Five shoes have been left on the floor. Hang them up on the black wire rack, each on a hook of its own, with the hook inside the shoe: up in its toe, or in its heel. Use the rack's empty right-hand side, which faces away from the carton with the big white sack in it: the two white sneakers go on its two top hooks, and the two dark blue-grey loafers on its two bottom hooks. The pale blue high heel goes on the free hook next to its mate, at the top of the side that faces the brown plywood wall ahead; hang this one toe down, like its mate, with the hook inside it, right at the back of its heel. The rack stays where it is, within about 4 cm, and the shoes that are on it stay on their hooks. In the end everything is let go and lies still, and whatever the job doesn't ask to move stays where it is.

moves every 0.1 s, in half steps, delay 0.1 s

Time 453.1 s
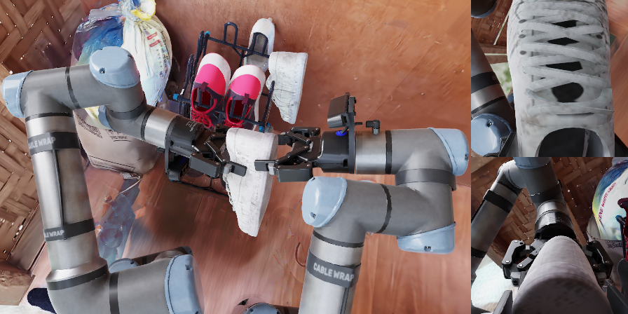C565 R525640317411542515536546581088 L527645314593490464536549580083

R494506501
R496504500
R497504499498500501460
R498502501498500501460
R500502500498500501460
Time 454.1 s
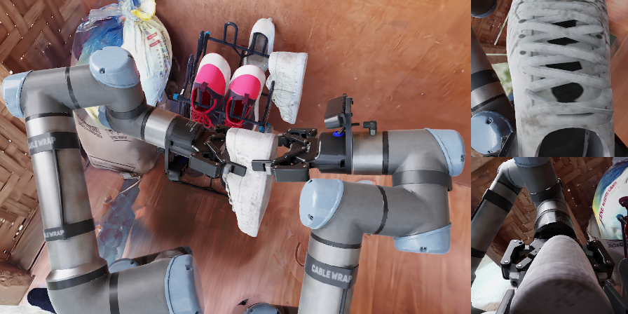C565 R524640317411542515536546581084 L527645314593490464536549579083

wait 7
L501500502501500502514
hold
hold
hold
hold
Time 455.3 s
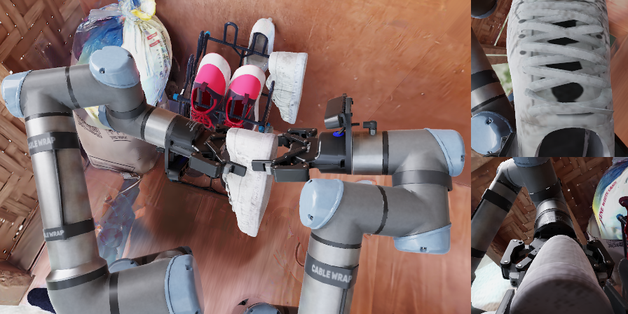C565 R524640317411542515536546581084 L527645314593491464536549580085

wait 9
R508496499 L490502502
R516492497 L481502506
R523488498 L474504510
R527486497 L468504512
R521490497 L475504509
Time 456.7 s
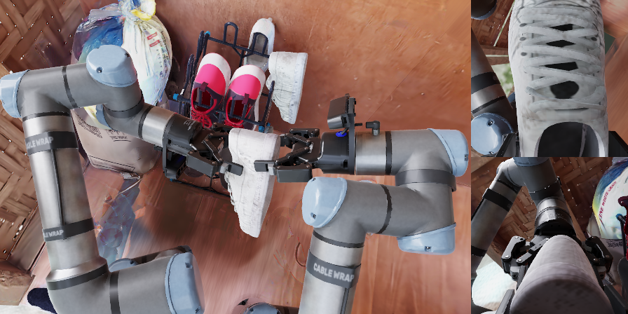C565 R525640317411542515535546581084 L525645314593491464536548580087

R521490497 L475502509
R521490497 L477502508
R521490497 L476502511
R521490497 L476502511
R519490498 L478502510
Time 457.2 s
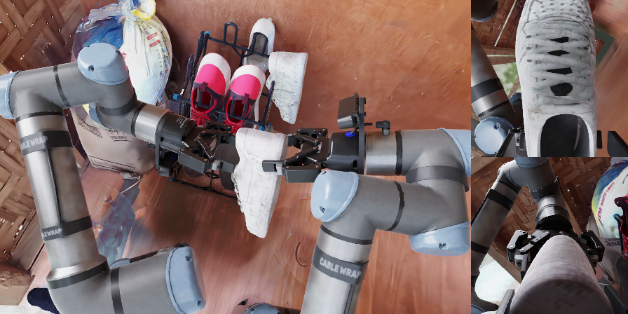C565 R529638317411542515535546581084 L522645316593491464536549580087

R519490498 L479502507
R517490499 L481502506
R513492499 L485502505
R511494500 L491502504
R511494500 L495502502
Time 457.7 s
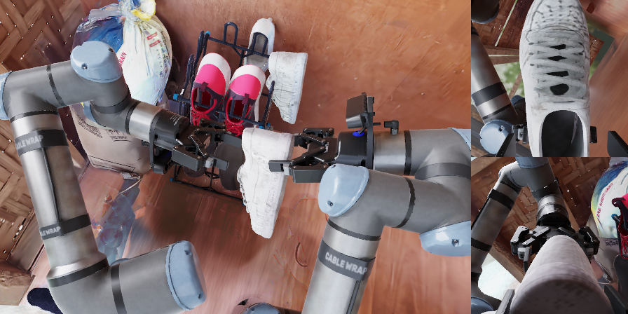C565 R531637316411542515535546581084 L519646317593491464536549580087

R511494500
R511494500
R511496500
R511496500
R511496500
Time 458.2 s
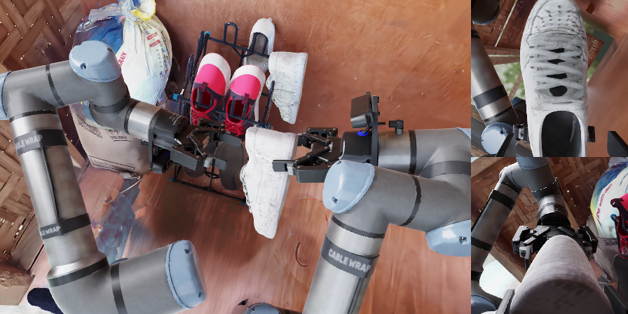C565 R533636316411542515535546581084 L518646317593491464536549580087

R508496499
R508496499
R508496499
R508496499
R509496500
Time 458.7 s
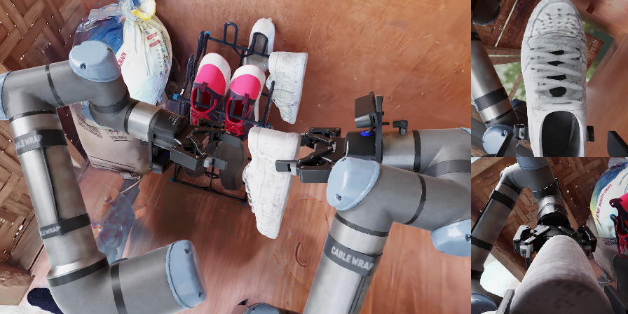C565 R534636316411542515535546581084 L518646317593491464536549580087

R509496500
R509496500
R508498499
R506498499
R504498500
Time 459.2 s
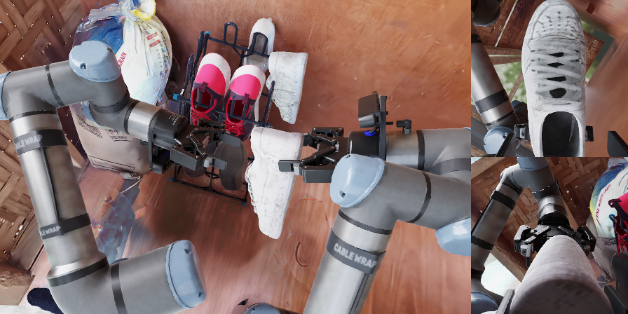C565 R535635316411542515535546581084 L518646317593491464536549580087

hold
hold
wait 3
R512510521505498498490
R538532575519494489490
R579566646538488478490
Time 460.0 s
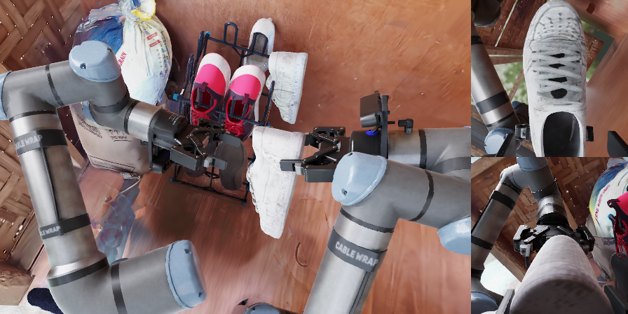C565 R536635316411543515535546582084 L518646317593491464536549580087

R621604715557482466490
R606592687550484471490
R629614707555480466490
R631620698552480465490
R604596653540484473490
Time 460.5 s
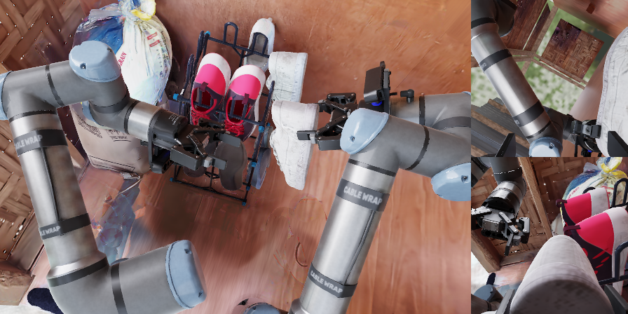C565 R551648342416551519533520592084 L518646317593491464536549580087

R589582624533488476490
R557554577521492484490
R535534548513496490490
R518518525506498495490
R508508514
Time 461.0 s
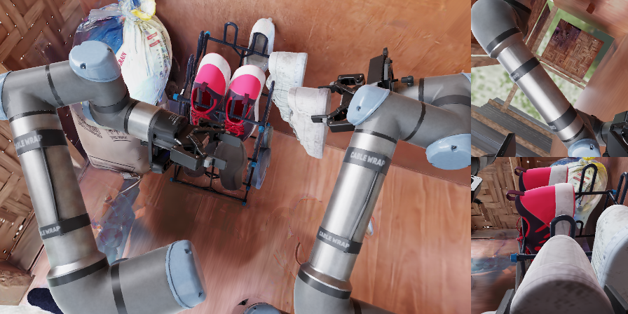C565 R563659360421557523529501596084 L518646317593491464536549580087

R503504507
hold
hold
hold
hold
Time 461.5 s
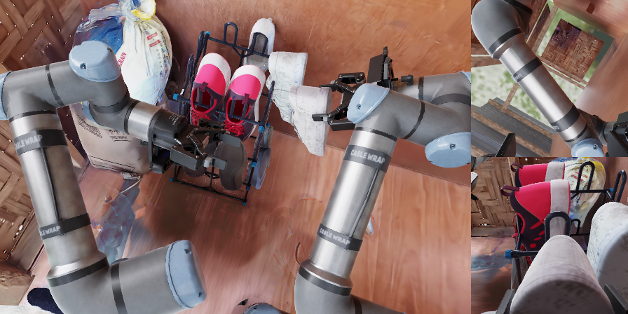C565 R564660361421557523529500596084 L518646317593491464536549580087

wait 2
R491492500499500498490
R486482502498500496490
R477474504499500494490
R474468505499500492490
R472468506498500490490
R470466507498500490490
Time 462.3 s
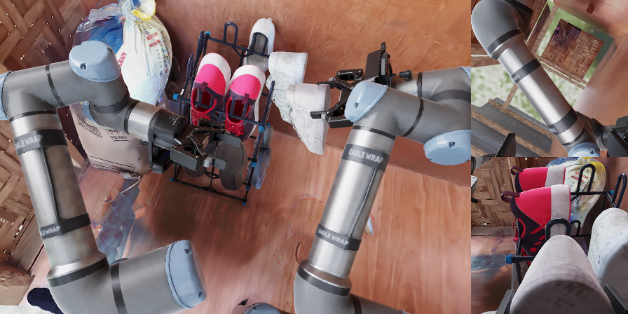C565 R561658362422559523529500596084 L518646317593491464536549580087

R470466507498500490490
R470466507498500490490
R468472508498500490490
R467478509499500492490
R465490509
